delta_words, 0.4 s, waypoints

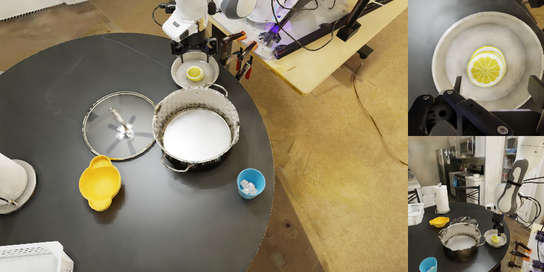R -32 826 688, 1 100 2, 100 -1 -2, 81. Camera 904, 0 90 44, 100 0 0

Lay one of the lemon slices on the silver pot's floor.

R left 6 down 7 near 5 tipnear 1 ccw 2 tipleft 1 close 1
